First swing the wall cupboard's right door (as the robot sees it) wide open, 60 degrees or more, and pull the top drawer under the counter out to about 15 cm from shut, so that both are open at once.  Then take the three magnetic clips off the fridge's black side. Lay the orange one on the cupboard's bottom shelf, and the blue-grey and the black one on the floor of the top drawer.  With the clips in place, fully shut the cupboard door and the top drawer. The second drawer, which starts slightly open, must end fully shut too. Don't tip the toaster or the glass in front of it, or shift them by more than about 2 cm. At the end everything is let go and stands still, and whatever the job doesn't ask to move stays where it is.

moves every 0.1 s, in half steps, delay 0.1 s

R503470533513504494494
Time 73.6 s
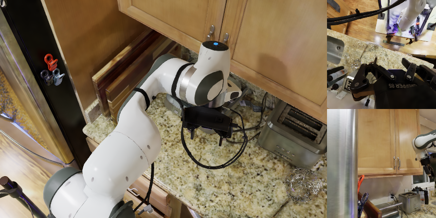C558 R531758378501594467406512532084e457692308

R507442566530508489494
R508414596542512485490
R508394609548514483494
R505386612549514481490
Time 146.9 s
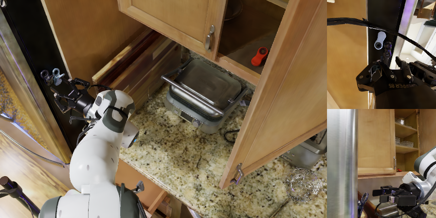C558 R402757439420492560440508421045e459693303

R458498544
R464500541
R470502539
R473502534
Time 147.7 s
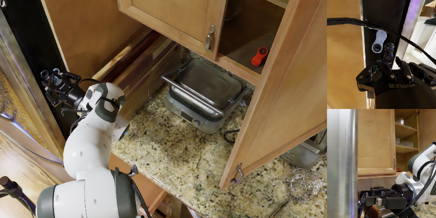C558 R394756445420491559440508420045e457692310

R483500524
R488502520
R491502517
R492502516
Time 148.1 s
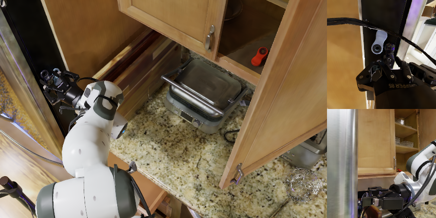C558 R392756446420491559440508420045e457692312

R491500515
R493500513
R492500512
R496500508
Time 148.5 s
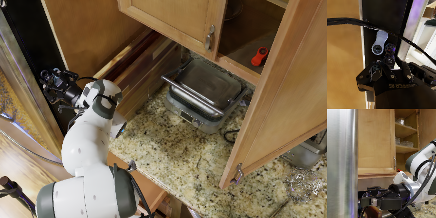C558 R392756447420493560440508420045e457692312

R499500506
R502502503
R504500502
hold
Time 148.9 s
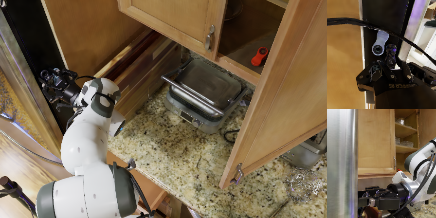C558 R391756448420494560440508421045e456692313

hold
hold
hold
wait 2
R500498497501500502460
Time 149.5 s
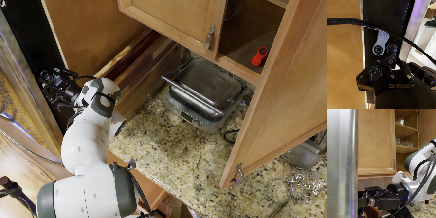C558 R391757448420494560440508421045e457692313

R500498497501500502460
R500498497501500502460
R500498497501500502466
R500498497501498502467
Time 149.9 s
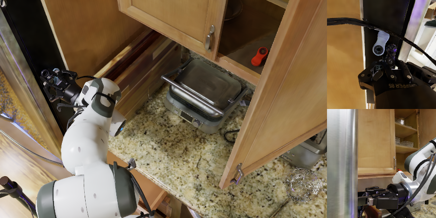C558 R391757448420494560440508421033e457692313

R500498497501498502467
hold
hold
hold
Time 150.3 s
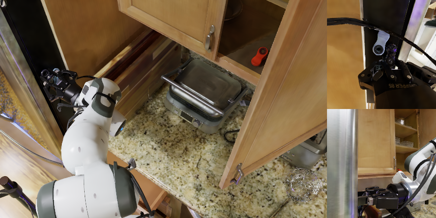C558 R391756448420493560440508421033e457692313

hold
R518500483
R530498473
R542498466
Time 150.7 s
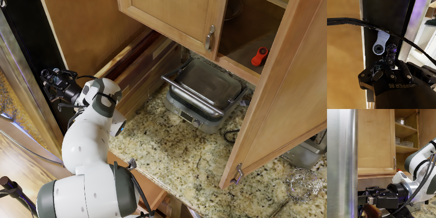C558 R392756448420492559440508420033e457692313

R539498466
R538494462
R533492461
R528492462
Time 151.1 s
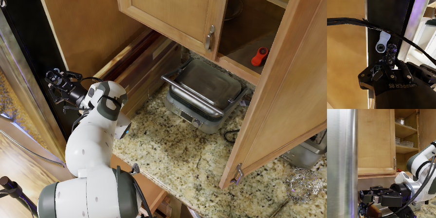C558 R396756446420492560439509421033e458692311

R525492464
R523492468
R522494470
R522494470
